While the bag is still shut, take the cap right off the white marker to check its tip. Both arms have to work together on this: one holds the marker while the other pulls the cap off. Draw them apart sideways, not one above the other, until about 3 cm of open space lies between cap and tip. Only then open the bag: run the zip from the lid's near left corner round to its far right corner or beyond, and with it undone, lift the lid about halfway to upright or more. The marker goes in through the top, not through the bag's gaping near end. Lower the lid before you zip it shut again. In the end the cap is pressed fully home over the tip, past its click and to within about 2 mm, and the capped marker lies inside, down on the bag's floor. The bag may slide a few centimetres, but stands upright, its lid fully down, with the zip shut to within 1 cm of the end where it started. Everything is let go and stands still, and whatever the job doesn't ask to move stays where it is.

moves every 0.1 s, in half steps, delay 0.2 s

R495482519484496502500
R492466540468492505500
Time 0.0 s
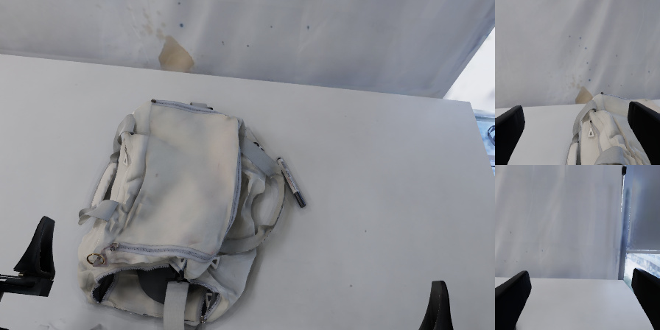C557 R565592267511481598599495488099 L416595288511490599599505489099

R485454561456490506492
R480454572454488507492
R477464578454488507491
R476474582456488506495
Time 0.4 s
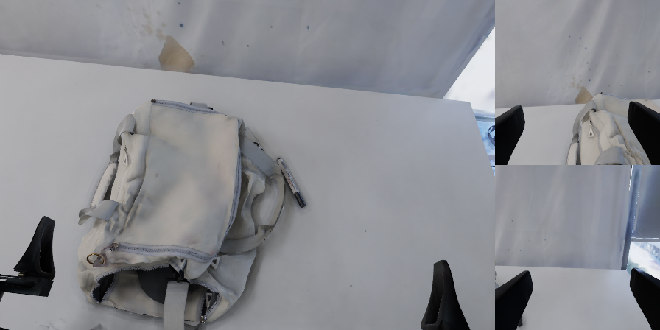C557 R564585275507501600600496493092 L416595288511490599599505489099

R481486563466492505500
R479494564468492503500
R478498570466492503500
R477498566468492503500
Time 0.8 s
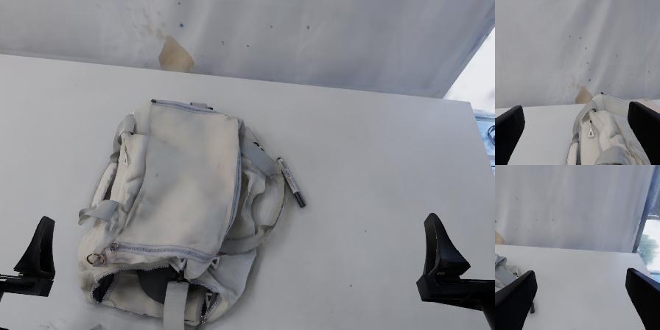C557 R561582286502522598600498499087 L416595288511490599599505489099

R476504568468492501492
R470512573468490501492
R470514571470490500495
R468520571470492500495
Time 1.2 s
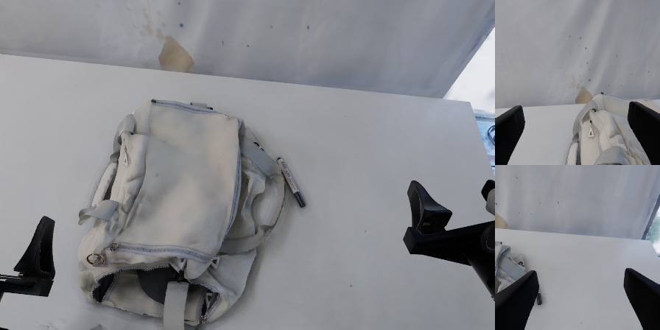C557 R557582298498539592600499503080 L416595288511490599599505489099

R464526572467490499500
R464530572467492499500
R464536570469492498500
R462542568469492498500
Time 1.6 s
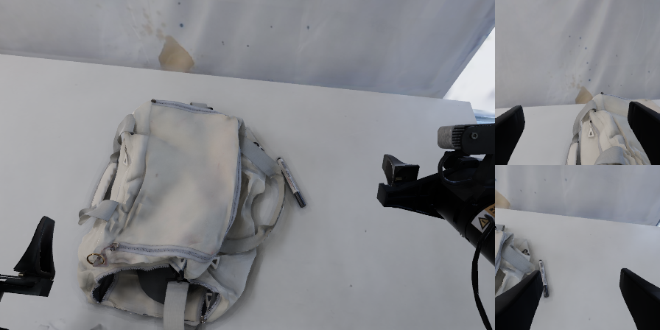C557 R552586310493556583600500508075 L416595288511490599599505489099

R461546566469492496500
R472532545478494499500
R472536541480494499492
R466542543477494497492
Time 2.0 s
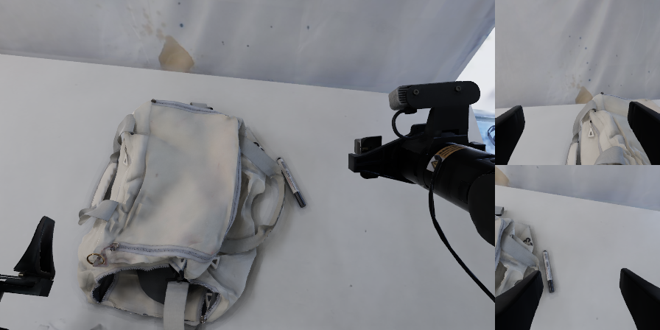C557 R547594321491569572599501512075 L416595288511490599599505489099

R457552553473492498500
R457562551471492496500
R458566547471492496500
R456568543471492496500
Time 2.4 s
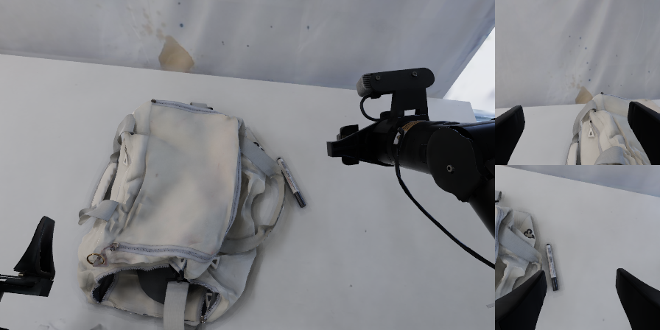C557 R541601329490578562599501516068 L416595288511490599599505489099

R470546527480494499500
R469548523482494499493
R465554525479494497493
R458566530475492496500
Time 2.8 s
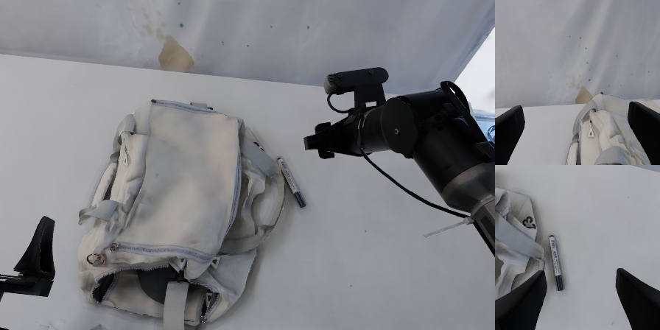C557 R537611335489585551598502518065 L416595288511490599599505489099

R468550519481494497500
R471554512481496497500
R468558513481494497500
R464566515479494497500
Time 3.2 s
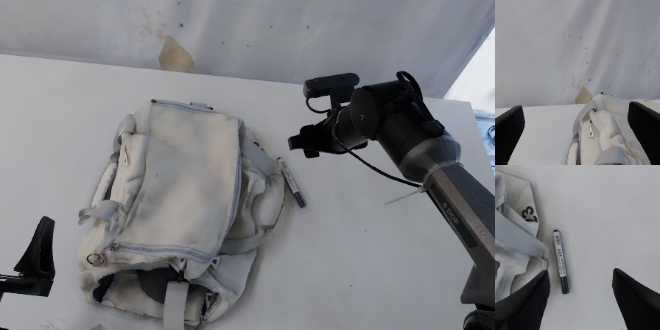C557 R532621339490591541598502521061 L416595288511490599599505489099

R469554511481494497500
R474546504483496496493
R478538501488496498493
R478536501490496498500
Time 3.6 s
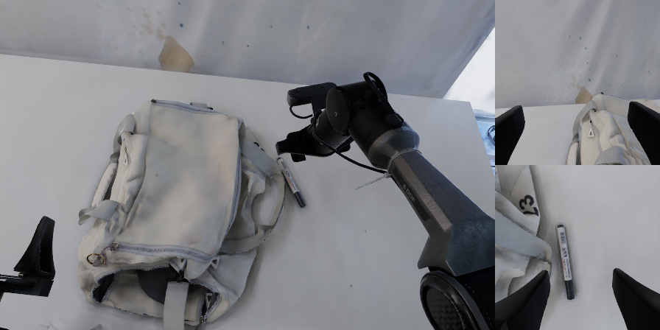C557 R527630341491595531597502524058 L416595288511490599599505489099

R482532501490498498500
R484528500490498499500
R486520500492498499500
R488518500494498499500
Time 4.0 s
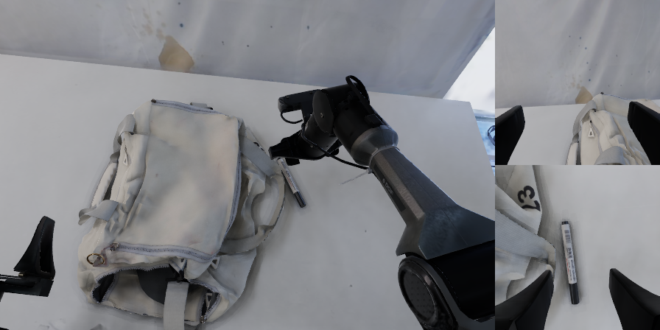C557 R525636342491596526597502525055 L416595288511490599599505489099

R488516498494498499500
R488516498494498499500
R488516498494498499500
R490512499
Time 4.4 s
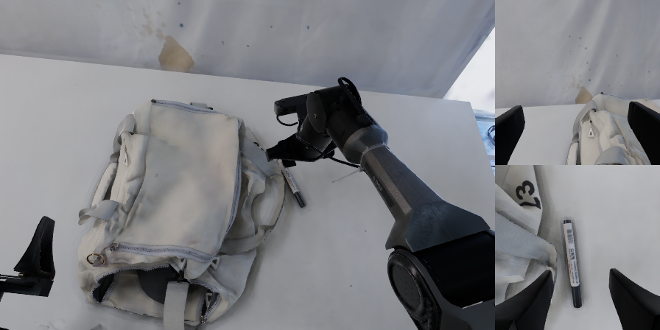C557 R524639342492597523597502526055 L416595288511490599599505489099

R492506499
R493502497
R493500497
R493500497
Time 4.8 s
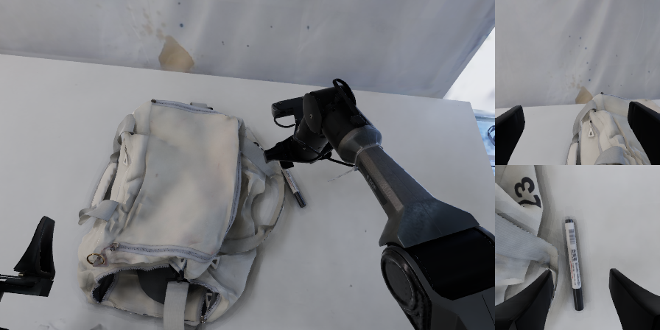C557 R523640342492597522596502526055 L416595288511490599599505489099

R495500497
R495500497
R495500497
R495500497
R495500497
R495500497
R496500499
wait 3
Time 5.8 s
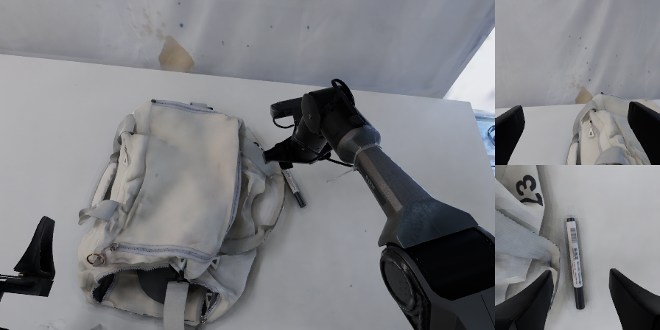C557 R523640342492597521596502527055 L416595288511490599599505489099

hold
R497524505496494499471
R495548509492490497471
R497542507493490497484
R499544504492490497500
R497538505493490497500
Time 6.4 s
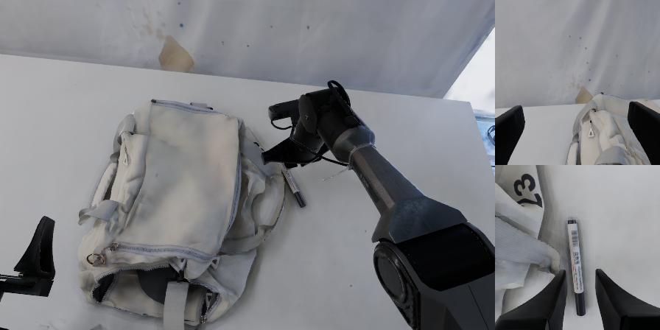C557 R522646343492598518596502529026 L416595288511490599599505489099

R497532505496492499500
R496530503496494499500
R494526503496496499500
R495524505
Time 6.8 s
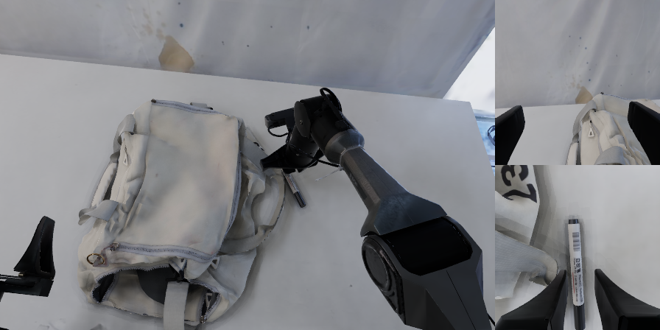C557 R522652343493599514595502532026 L416595288511490599599505489099

R496520503496498499500
R498518500
R498516500
R498516500498498498500
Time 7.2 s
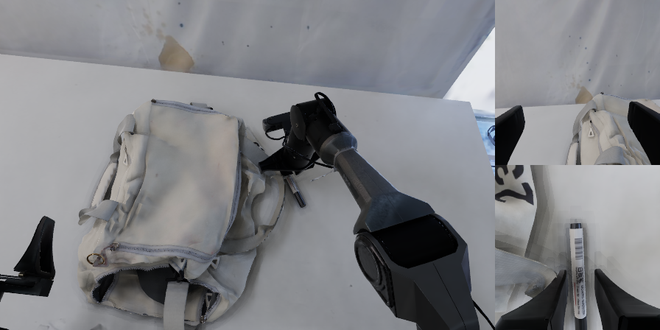C557 R521655344493599513595503532026 L416595288511490599599505489099

R498518500
R498512500
R500506500
hold
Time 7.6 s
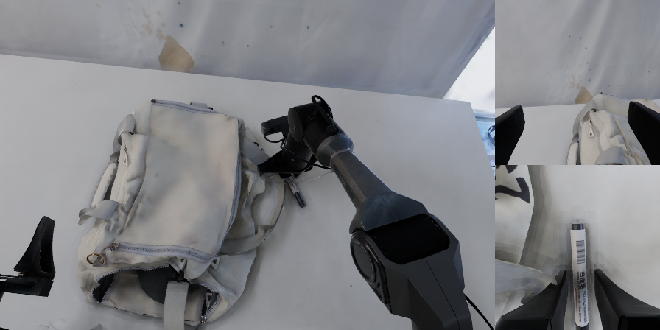C557 R520658344494599511595503532026 L416595288511490599599505489099

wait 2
R500508502
R500516502
R500516500
R500512502
R500508502500500500474
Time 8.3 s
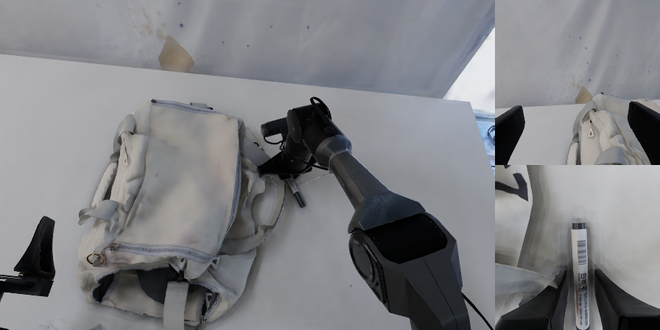C557 R520659343494599511595503532026 L416595288511490599599505489099

R500508500500500500474
R500508500500498500488
R500508500500498500489
R500508500500498500489
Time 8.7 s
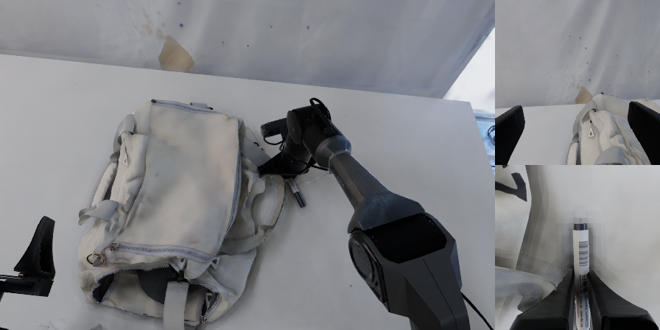C557 R520659344494599511594503533012 L416595288511490599599505489099

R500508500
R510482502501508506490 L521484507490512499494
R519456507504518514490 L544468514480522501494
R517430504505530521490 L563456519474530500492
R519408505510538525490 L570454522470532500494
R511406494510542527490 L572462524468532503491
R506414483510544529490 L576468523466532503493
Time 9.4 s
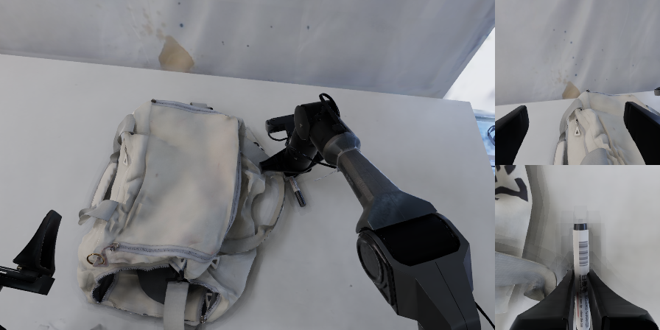C557 R522652343487598513597510523012 L424589291525502597597504475088

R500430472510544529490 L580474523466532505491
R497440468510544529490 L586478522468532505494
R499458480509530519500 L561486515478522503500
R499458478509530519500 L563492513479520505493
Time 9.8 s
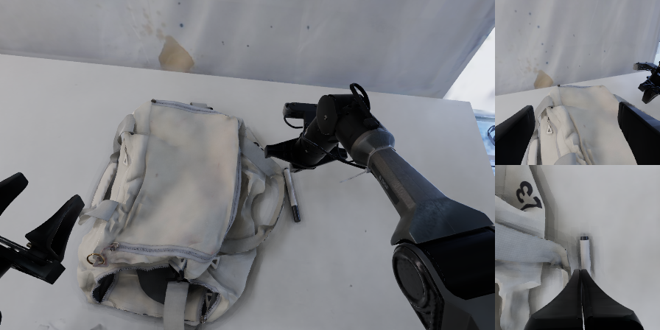C557 R521641338477595521597524502000 L436584294541520589591501458077

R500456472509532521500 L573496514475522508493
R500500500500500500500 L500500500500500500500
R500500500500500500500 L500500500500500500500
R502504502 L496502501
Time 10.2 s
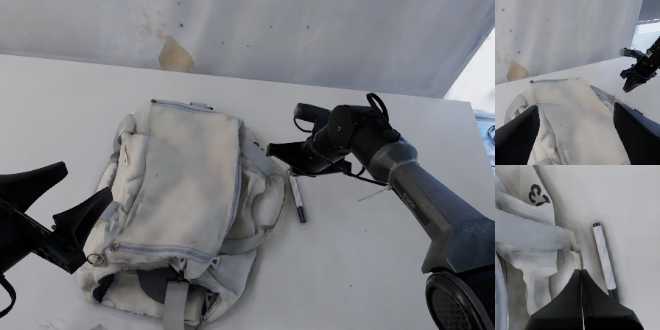C557 R520636334472592527594532490000 L445583296549531581586499448070

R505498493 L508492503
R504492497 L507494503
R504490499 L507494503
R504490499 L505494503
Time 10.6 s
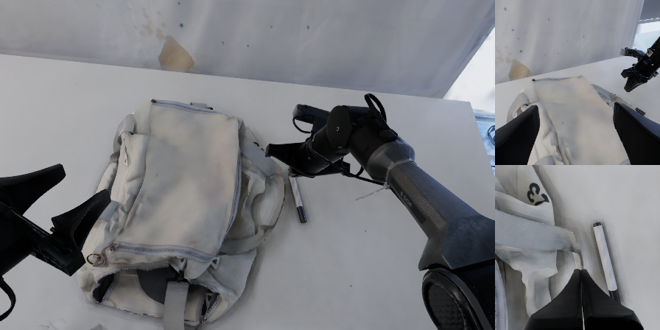C557 R520638335472593525595531491000 L443584296548530582586499450070

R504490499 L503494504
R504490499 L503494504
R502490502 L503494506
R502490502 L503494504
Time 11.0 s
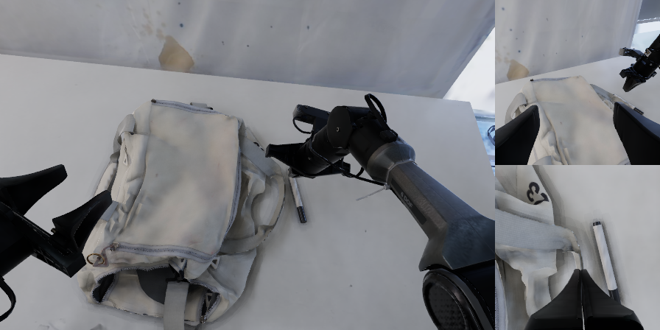C557 R520638334472593525595531491000 L444584295549530582586499449070

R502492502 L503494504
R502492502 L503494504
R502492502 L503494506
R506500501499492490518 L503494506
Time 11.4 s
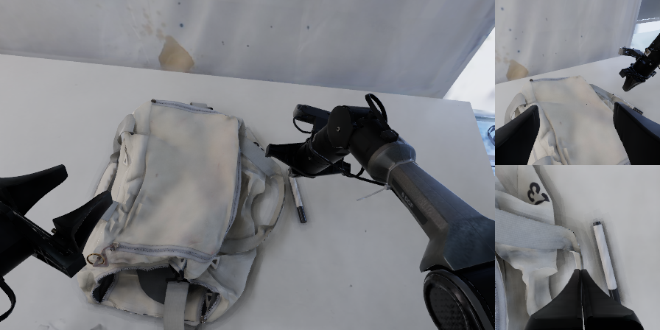C557 R520638334472593525595531491000 L444584295549530582586499449070

R510508501497482478518 L503494506
R514512500494476473530 L503494504
R514518498491474469519 L503494504
R514516498492478475509 L501494504
R516512498492480475520 L501494504
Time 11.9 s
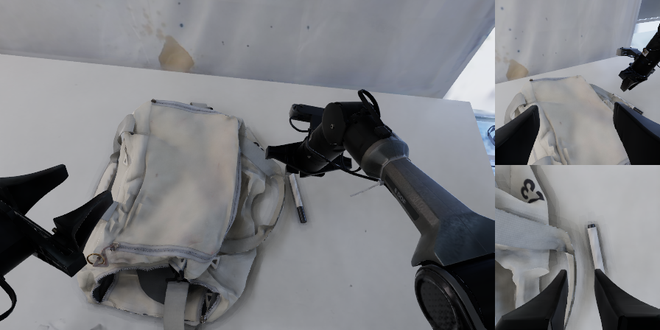C557 R522640335481596521598520500034 L444584295549530582586499449070

R518510499492482475519 L501494504
R518510499492482475510 L503494504
R514506500495488482500 L503494504
R510502499496492488500 L501494504
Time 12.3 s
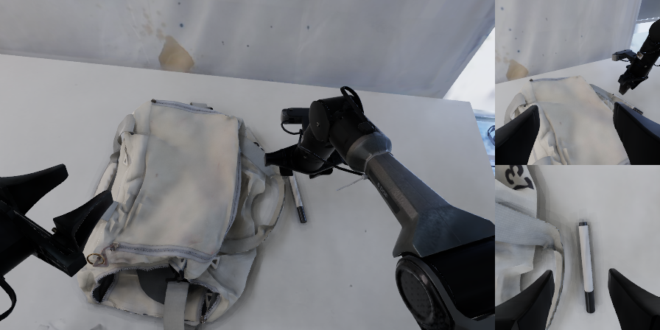C557 R524642335491598516599508509053 L444584296549530582586499449070

R506500499499496494500 L500494502
R504498499 L500496502
L502496502
L502496502
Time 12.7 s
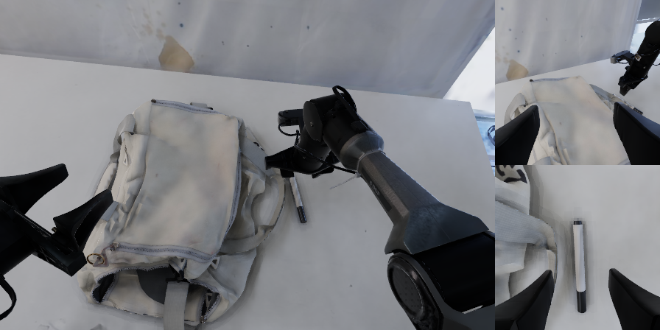C557 R524642335494599515599504512054 L444584296549530582586499449070

L500496502
L500496502
L500496502
L502496502
L500496502
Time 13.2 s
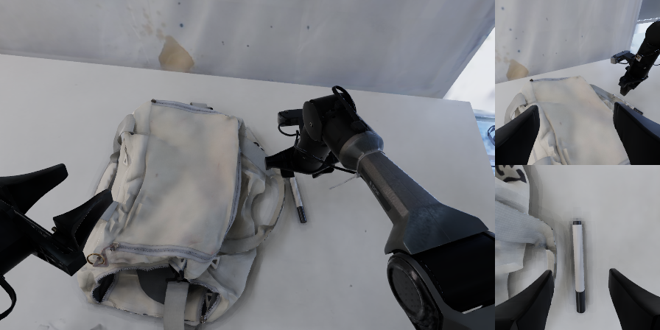C557 R525642335495599515599503513054 L444584296549530582586499449070

L501496504
L502496502
L500496502
L500496502
R500528502496500501476 L501496504
R498556502494500499476 L500496502
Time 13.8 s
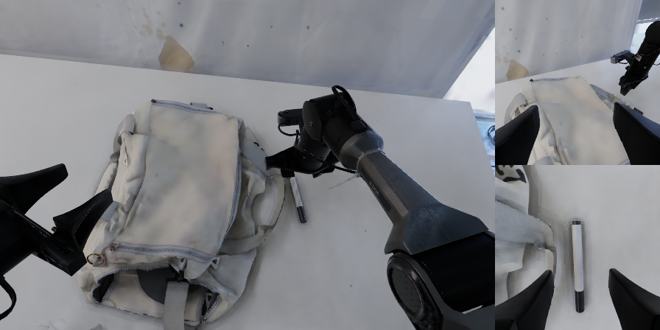C557 R525642335495599515599503513054 L444584296549530582586499449070

R498572502494500499487 L502496502
R497574505 L502496502
R497550505 L500496502
R496544503 L501496504
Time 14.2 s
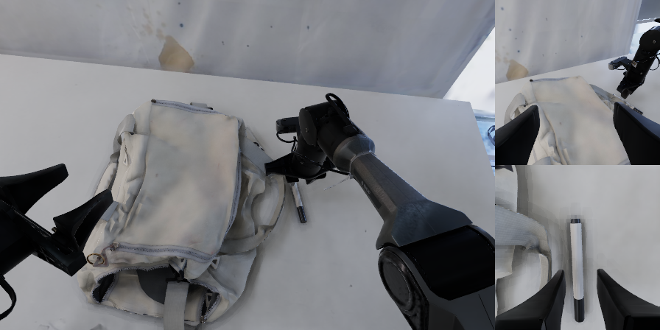C557 R525651335496599511599502513030 L444584296549530582586499449070

R496542503 L501496504
R496536501 L500496502
R498532500 L500496502
R498528500 L502496502
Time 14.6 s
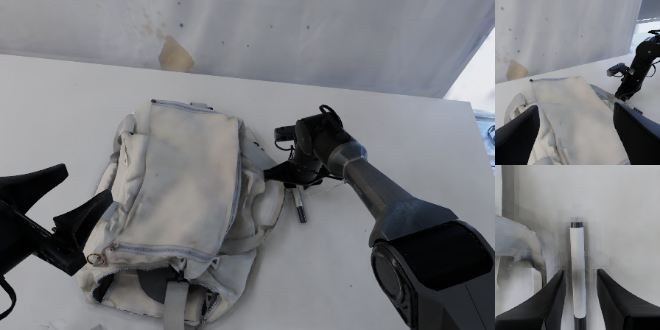C557 R524657335496599511599502513030 L444584296549530582586499449070

R498520500 L502496502
R498516500 L500496502
R500510500 L501496504
R500508500 L500496502
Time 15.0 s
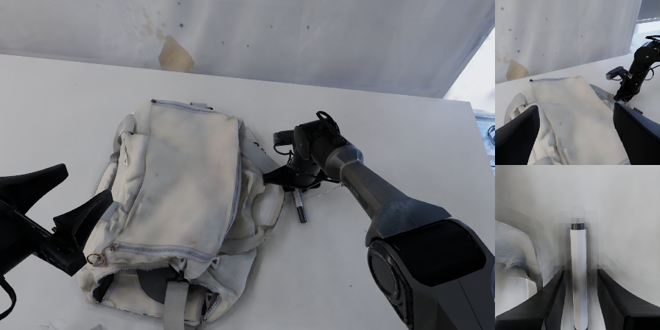C557 R524659335496599511599502514030 L444584296549530582586499449070

R500508500498500502470 L500496502
R500508500500500502470 L500496502
R500508498500500500484 L500496502
R498508498498502500489 L500496502
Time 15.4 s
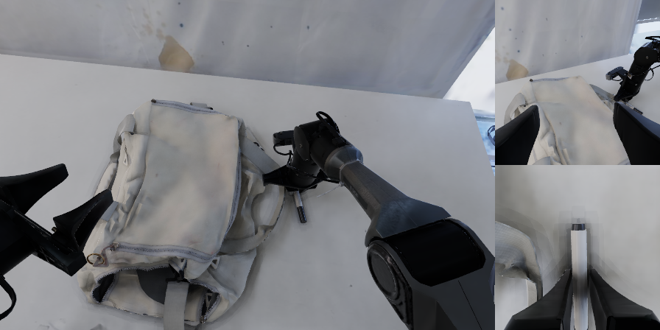C557 R524659335496599511599502514012 L444584296549530582586499449070

R498508498498502502489 L502496502
R500508498498502502489 L502496502
R502498498 L500496502
R504488499 L501496504
R506480499 L500496502
R506472499 L500496502
R506476501 L500496502
R505480503 L500496502
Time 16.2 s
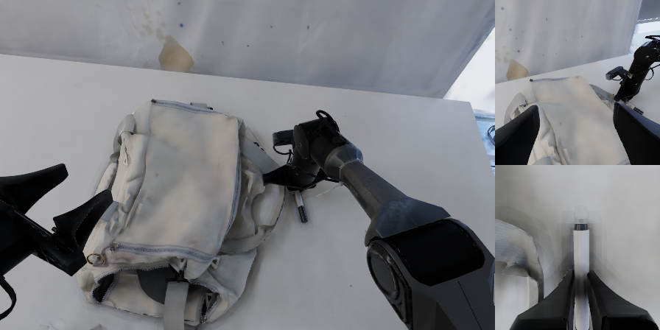C557 R524658335496599510599502515012 L444584296549530582586499449070

R505486503 L502496502
R505490503 L502496502
R505490503 L500496502
R505490503 L501496504
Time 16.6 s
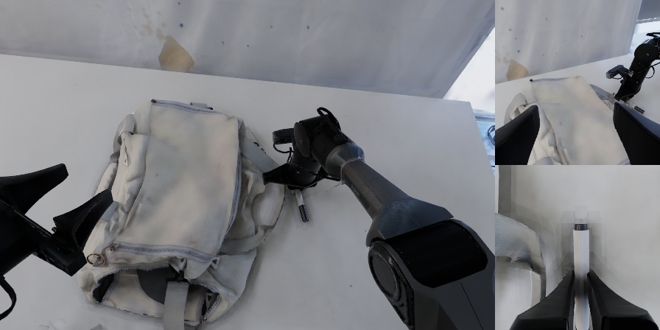C557 R524657335496599510599502515012 L444584296549530582586499449070

R505490503 L500496502
R505490503 L500496502
R505492503 L502496502
R502496502 L502496502
L500496502
L500496502
L500496502
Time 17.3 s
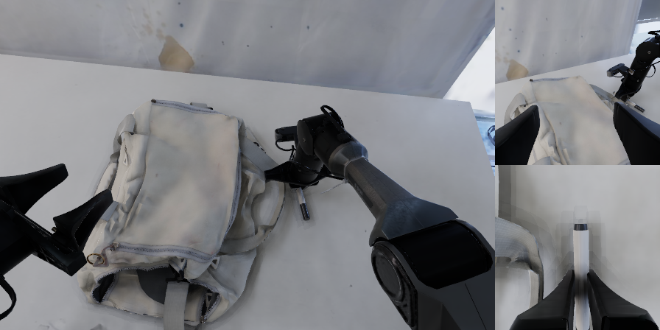C557 R525656335496599511599503514012 L444584296549530582586499449070

R502470500503512510490 L501496504
R506440499509524517490 L500496502
R505422491509532523490 L502496502
R502424484510536525490 L502496502
R495440477510538527490 L500496502
R490452475510540529490 L500496502
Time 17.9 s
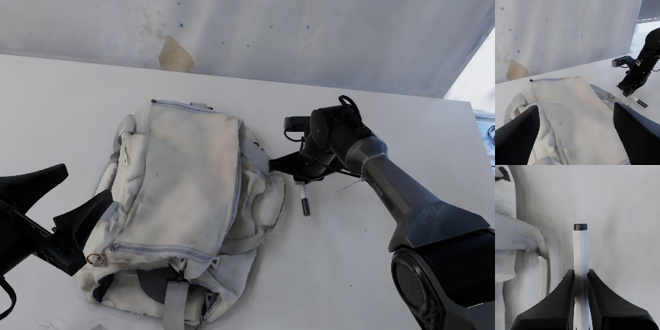C557 R526644334487598516599512502012 L444584296549530582586499449070

R488458471510540529490 L531494507492508503495
R485458470510538529490 L561494513483518509495
R489472481509528519490 L556496512485516506500
R487472480509528519490 L562502509483518509494
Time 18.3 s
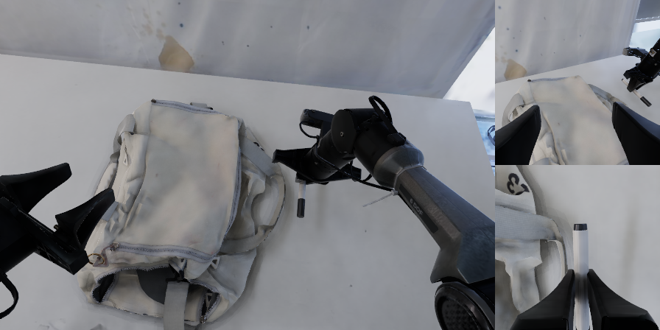C557 R524635328477594525595527483012 L448583297551533579584498446066

R486468476509530521490 L572508506481520511494
R487476480507524517490 L559508503485516510500
R485472478509526521490 L563512501483516511495
R482468472509530523490 L569518500484516513495
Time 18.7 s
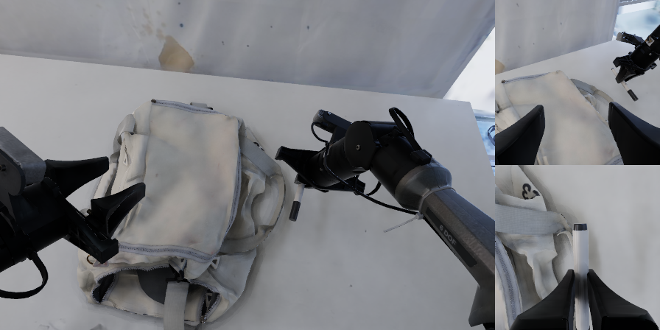C557 R523630324472590532588538470012 L458584298557544569578497437060

R485476478509524517490 L556514498487514510500
R485470478509526519490 L558520495487514510495
R482466472509528521490 L566526492488516512495
R485474478507524519490 L554518494489512510500
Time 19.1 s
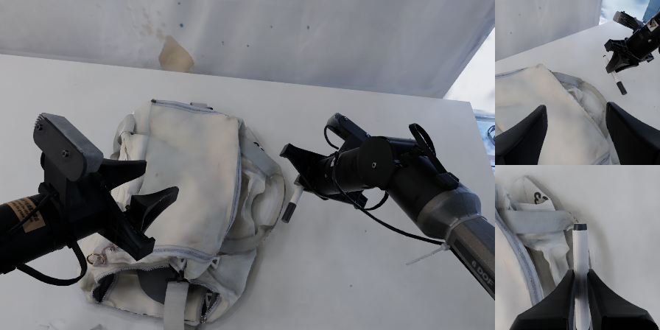C557 R522624320469586540579547460012 L468587298559553561573496432053

R482470476509526521490 L557524492490512512500
R482468472509528521490 L565532488490514514500
R483476478507522517490 L551522488493512509500
R485474480507524517490 L549524487494510511492
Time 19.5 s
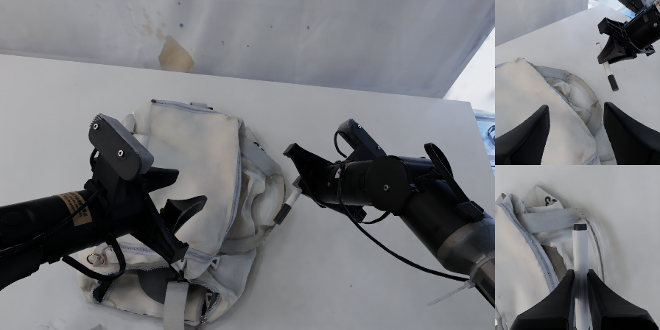C557 R520619315466580549567557452012 L478591297560561552567496426051

R487474480509522517490 L546526485494510511492
R487474478509522517490 L548526485494510511500
R490484487508516511490 L533518491495506507500
R493488491505514507490 L527514492497504505500
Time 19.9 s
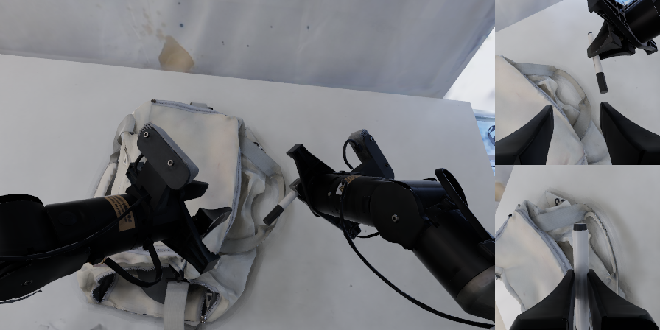C557 R518613311465575556553565446012 L486596295559566546563497422044

R493490491505512507490 L525514490499504504500
R495488491505510507490 L525514490499506504500
R495490493505510507490 L521512493499504504500
R493492495505508505490 L519508493499504504500
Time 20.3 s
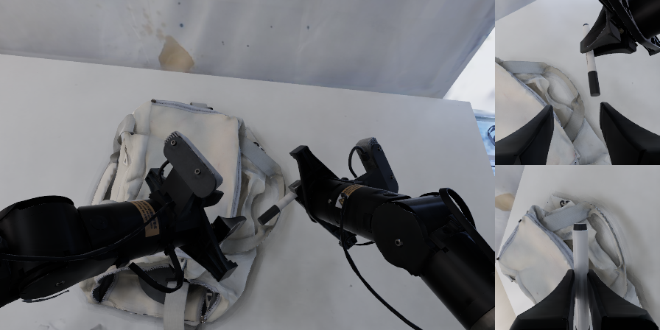C557 R517611309466572560546568443012 L489599294558569543561498421043

R493494495505508505490 L519508493
R493494495505506503490 L517508493499504504500
R493494495505506503490 L517508493
R493496497505504503490 L513506494
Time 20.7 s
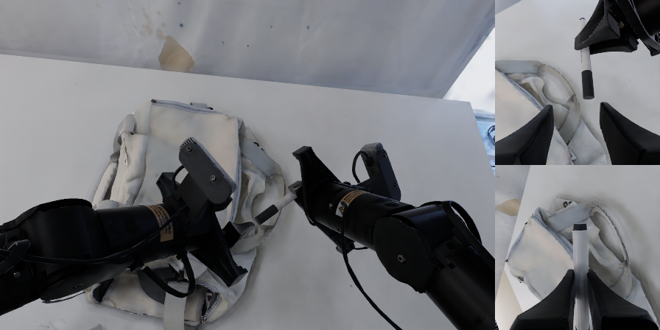C557 R517609308466571562541571442012 L492600293558571541560498420043

R496498499 L510502497
R496502501 L506500499
R496502501 L504498499
R496502501 L504498499
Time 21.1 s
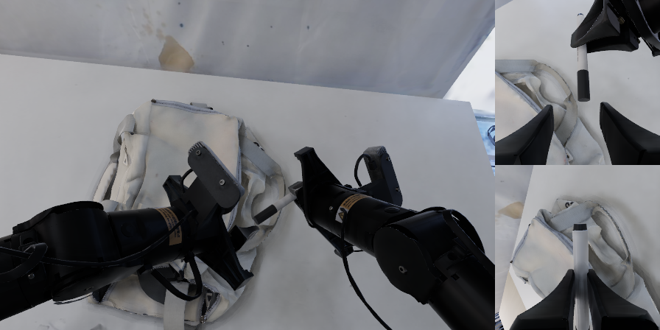C557 R517608307467570564539572442012 L493601292557571540559498419043

R494502503 L504498499
R494504503 L504498499
R494504503 L504498499
R496504503 L504498499
R496504503 L504498499
R496504503 L504498499
R496504503
R496504503
R496504501
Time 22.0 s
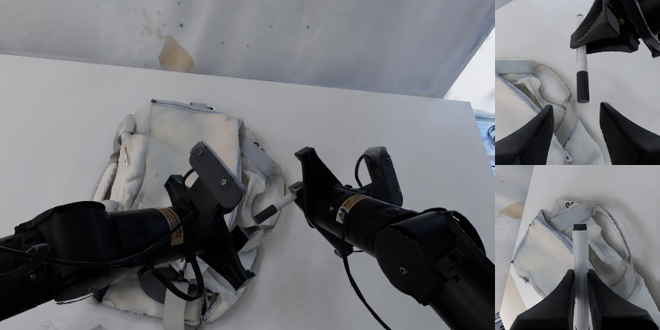C557 R517608307466569564538572442012 L494601292557571541559499419043

R496504501
hold
hold
hold
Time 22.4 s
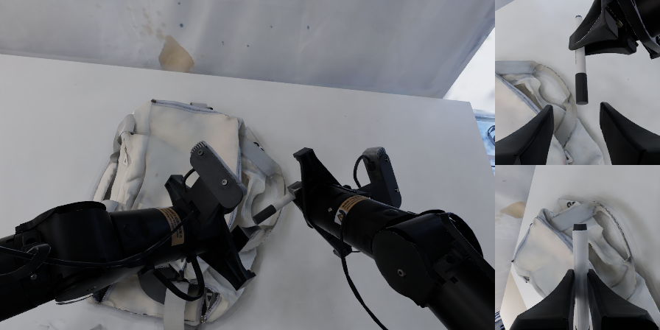C557 R516608307466569564539572443012 L494601292557571541559499419043

L519510507500500500492
L539520517500500500492
L541528520500500500494
L540526522
L531518518
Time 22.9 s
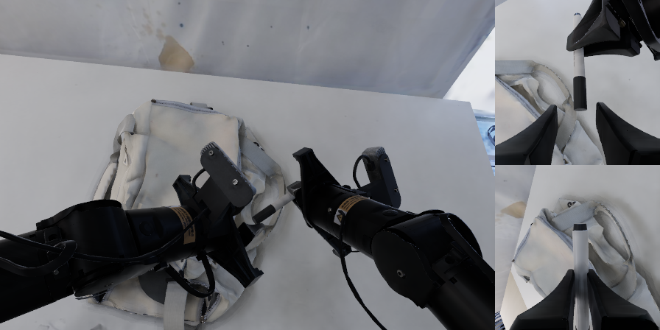C557 R516608307466568565539573443012 L498605294556573540559499419035

L524510515
L514502510
L509498507
L505494505501500496466
